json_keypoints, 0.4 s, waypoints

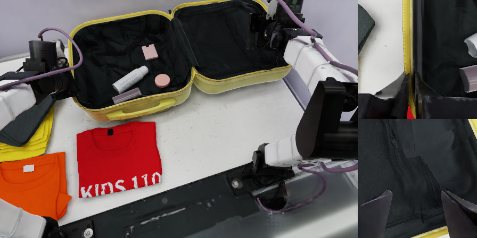R 366 -441 183, 78 -29 -55, -34 -94 0, 68. L 413 178 118, 67 -8 -74, -4 -100 7, 10. Camera -117 -8 719, 47 -15 -87, -31 -95 -1
{"right": {"points": [272.2, -406.2, 248.9, 381.5, -399.7, 183.0, 351.2, -482.2, 183.3]}, "left": {"points": [332.5, 187.3, 206.6, 412.0, 163.0, 118.8, 413.2, 192.5, 116.7]}}

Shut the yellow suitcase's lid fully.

{"right": {"points": [244.9, -446.5, 234.2, 358.1, -443.7, 174.9, 326.5, -525.8, 176.0]}, "left": {"points": [336.0, 219.3, 208.5, 413.9, 204.0, 118.0, 415.2, 224.0, 117.9]}}
